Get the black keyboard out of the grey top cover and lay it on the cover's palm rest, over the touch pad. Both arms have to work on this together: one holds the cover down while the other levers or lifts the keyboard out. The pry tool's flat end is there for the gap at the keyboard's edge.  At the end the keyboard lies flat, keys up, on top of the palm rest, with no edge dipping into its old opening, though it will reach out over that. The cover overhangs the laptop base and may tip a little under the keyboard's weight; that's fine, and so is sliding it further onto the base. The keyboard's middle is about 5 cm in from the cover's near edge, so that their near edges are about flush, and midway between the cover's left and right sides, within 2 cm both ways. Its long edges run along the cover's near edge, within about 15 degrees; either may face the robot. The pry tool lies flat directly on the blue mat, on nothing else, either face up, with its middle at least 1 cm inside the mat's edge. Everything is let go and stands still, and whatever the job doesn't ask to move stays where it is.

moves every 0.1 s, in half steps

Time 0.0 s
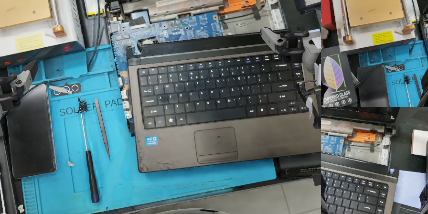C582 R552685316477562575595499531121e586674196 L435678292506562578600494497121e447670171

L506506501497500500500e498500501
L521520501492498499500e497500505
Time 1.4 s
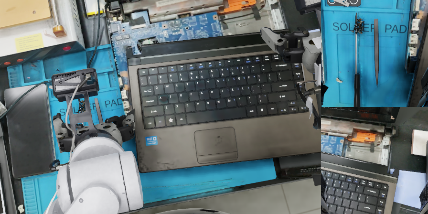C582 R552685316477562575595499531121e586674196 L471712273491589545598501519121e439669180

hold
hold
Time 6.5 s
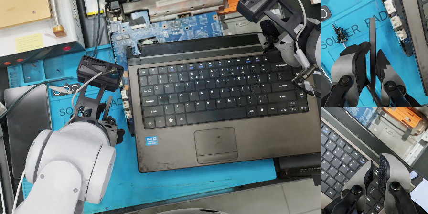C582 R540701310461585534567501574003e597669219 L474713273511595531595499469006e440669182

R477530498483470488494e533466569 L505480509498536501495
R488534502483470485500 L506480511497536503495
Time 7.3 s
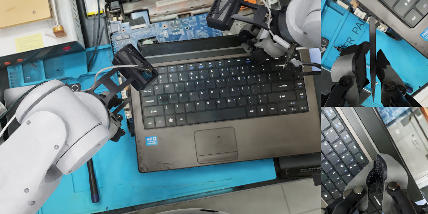C582 R537714308465594505541510591000e599659238 L478707275516598511566498425006e420655205

R497504500e524474520 L506482511493536516495e463424591
Re532470520 L504484515492534519495
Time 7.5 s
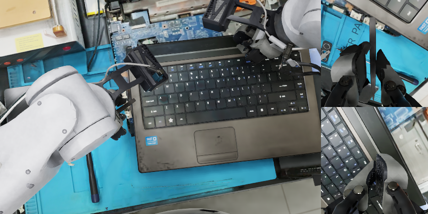C582 R535714307464593505540511591000e600658239 L478706275512599507559498419006e417650212

R513500503 L509488514492534519495
R508498504 L512490511492532519495
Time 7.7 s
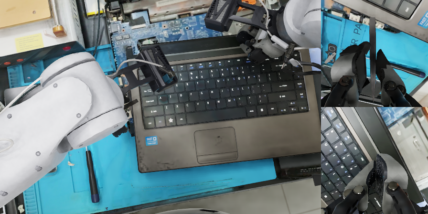C582 R537714308466594505540510591000e603656240 L479705276505600501547499412006e417642221

R501500502e518478513 L510492510494532518495e514434571
Re524472517 L510494510494532521495
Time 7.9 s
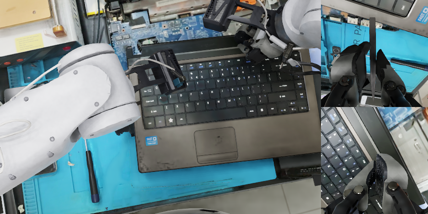C582 R536714307465594505540510591000e604655241 L480705277498600498536498407006e419636228

R510502502 L512496511495532522495
R504500502 L515496509496532524495
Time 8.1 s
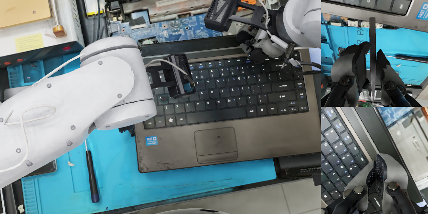C582 R536714308466594505540510591000e605653242 L481705278490599496526499403006e423631234

L512496508497532525495e548436559
Re520474515 L510500510498528523495
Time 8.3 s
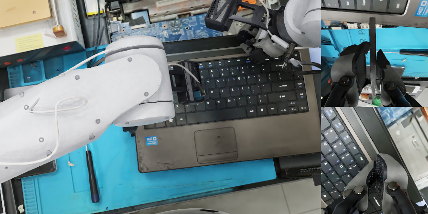C582 R537714308466594505540509591000e605653242 L482705278483598495518499402006e426627238

Re521472516 L506504511499524518495
R507500502 L505506503499512508495e525470521
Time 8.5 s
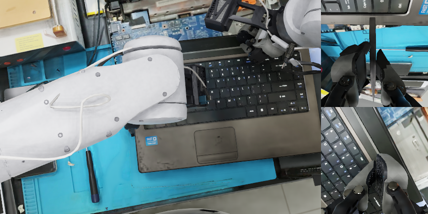C582 R537715308466594505540509591000e607650243 L482705279476597497509499400006e431624242

L506506501500504503495e515466519
L499506506
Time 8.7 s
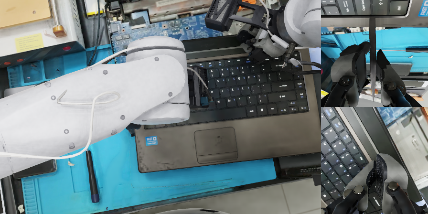C582 R537714308466594505540509591000e608650243 L482706279475597497508499400006e432621243

Re513480513 L501506502
Re513480510 Le506482508
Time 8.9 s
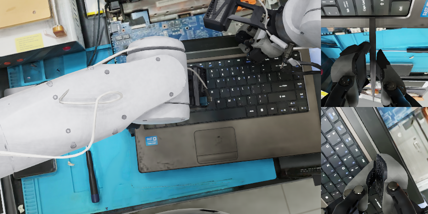C582 R536714308465594505540510591000e608649244 L482706280475597497508499400006e432620243

R506502501 Le506480508
hold
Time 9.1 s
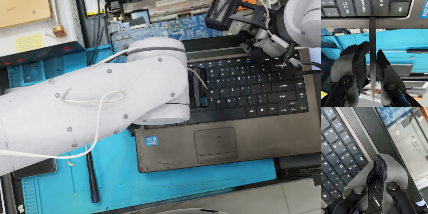C582 R537714308466594505540509591000e609648245 L482707280475597497508499400006e433618244

hold
L504500499
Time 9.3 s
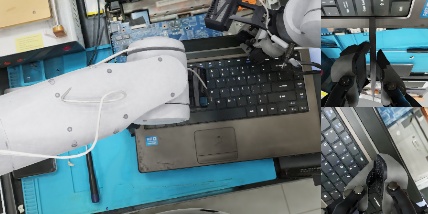C582 R537715308466594505540510591000e609648245 L482707280475597497508499400006e433618244

L504500499
hold
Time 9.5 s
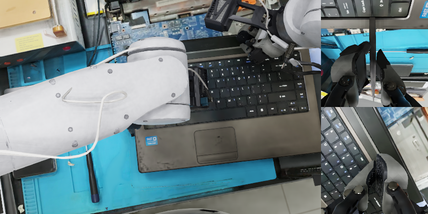C582 R537715308466594505540510591000e609648245 L483707280475597497508499400006e433618244

hold
hold
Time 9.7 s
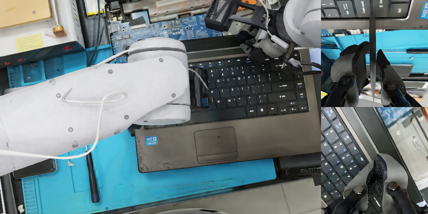C582 R537715308466594505540510591000e609648245 L483707280475597497508499400006e433618244

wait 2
R500504500 L497498500499502508495
R503508500 L496498498498502517495
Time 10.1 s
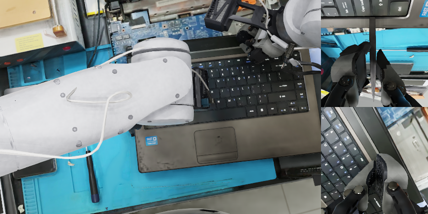C582 R536715308466594505540510591000e609648245 L482706279473596497507499400006e434618245

R503516500 L493498498497500525495
R503522497 L490498498497500531495e574466525
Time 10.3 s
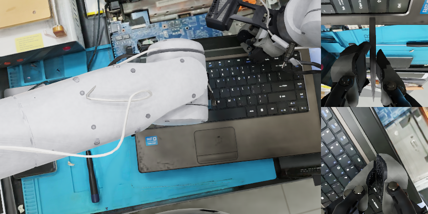C582 R537716308466594506541509591000e609648245 L482706278462593495508498400006e441617246

R501522494 L493498498497500531495e586452523
R498518494e501494504 L488496507500502531495
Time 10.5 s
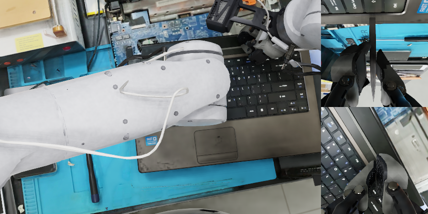C582 R537718308466594505541510591000e609648244 L482706278453588494508497400006e449613249

R496514495e502492506 L493500508501500520495
R503510500 L501504504501500507495e539478504
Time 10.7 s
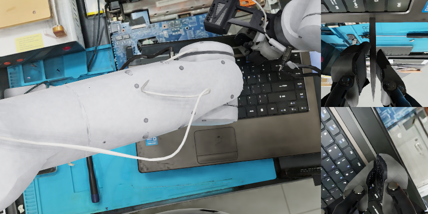C582 R536718308465593505540510591000e609647245 L482706278448585494508497400006e454611249

R504508499 L503506503e528474503
R506508498 L499502506
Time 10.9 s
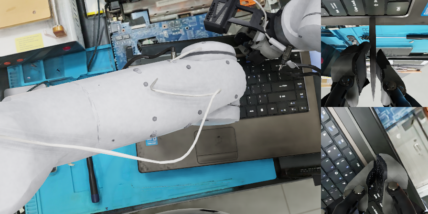C582 R536718308465593506540510591000e609647245 L482707279448585494508498400006e456609250

R505508496 L500504503
R505508496 L503506500
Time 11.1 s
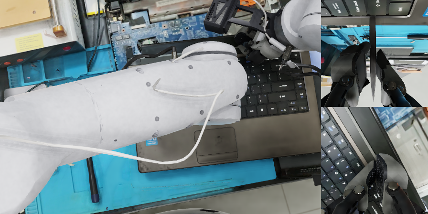C582 R536719308465593506540510591000e609647245 L482707279448585494508498400006e458608250

R505508496 L504508499e528480500
R505508496 L504508499e532476502
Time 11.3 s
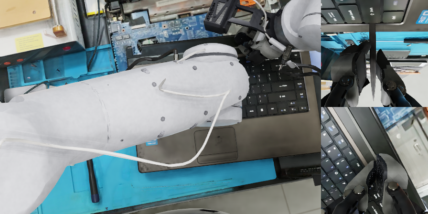C582 R536719308465593506540510591000e609647245 L483708278449585493508497400006e459607250

R505508496 L498502510503502497495
R505508496 L499506506502500493495
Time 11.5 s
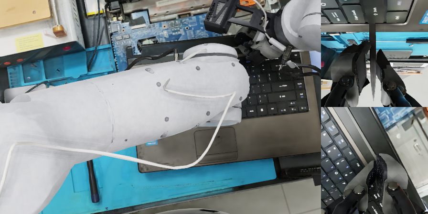C582 R536719308465593506540510591000e609647245 L483708279449586495507498400006e460605250

R505508496 L497508503504500479495
R505508496e504492505 L498510501504500466495
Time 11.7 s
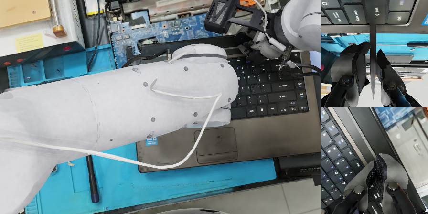C582 R536719308465593506540510591000e609647245 L482710279457590496507499400006e455603250

R505508496e504492505 L500510500503498462494e425470499
R505508496 L504508499503498462494e428476494
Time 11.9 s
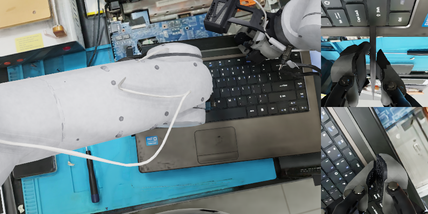C582 R536719308465593506540509591000e610646246 L482711279466594496507499400006e449601250

R505508496 L504506499504500463494
R505508496 L504506499504500466494
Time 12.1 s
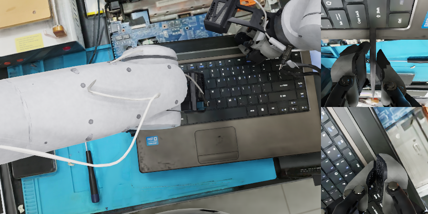C582 R536719308465593506540509591000e610646246 L482712279481598498507499400006e440599249

R503508495 L507502499502500468494
R503508495 L508498501502500468494
